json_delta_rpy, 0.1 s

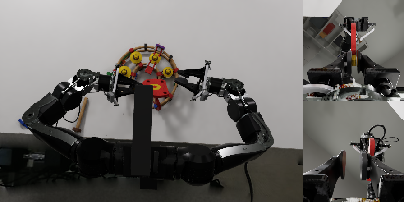R 302 -91 258, 14 98 14, -71 20 -67, 25. L 249 42 272, -2 -100 -2, 72 -3 69, 10. Camera 10 -17 1560, 15 1 -99, 7 -100 0

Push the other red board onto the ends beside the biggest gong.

{"right": {"position": {"x": 12.7, "y": -7.0, "z": -0.1}, "rotation": {"roll": -0.2, "pitch": 1.3, "yaw": -4.3}, "grip": 0.30}, "left": {"grip": 0.00}}
